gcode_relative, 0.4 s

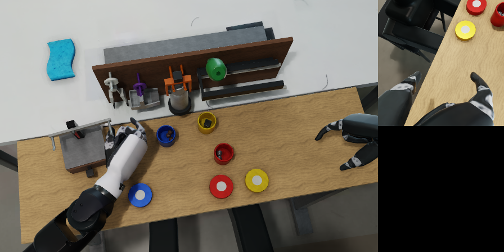R 363 -279 143, -35 48 -81, 89 44 -12, 71, tips 6 83 176, 8 169 186, -6 95 121, -25 98 124, -43 98 120. L 497 178 106, 88 32 -35, 35 -94 1, 41, tips 4 111 164, 5 175 168, 14 112 108, 34 115 106, 51 120 104. Camera 182 60 1021, 31 -4 -95, -13 -99 0

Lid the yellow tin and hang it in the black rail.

T1 G91 G1 X-4.6 Y13.5 Z-8.9 A-7.6 B-5.4 C5.8 S76.9
T2 G91 G1 X-49.1 Y26.2 Z11.8 A0.4 B0.3 C-3.0 S48.3
